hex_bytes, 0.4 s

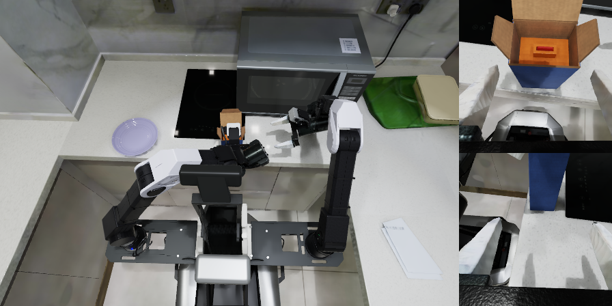R 158 761 512, -94 35 -3, -3 0 100, 97. L 1 738 456, -3 57 82, 100 0 4, 100. Camera 888, -2 87 49, 100 2 0

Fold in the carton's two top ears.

80080080080080080007E8AF7FA98E8077FB812000
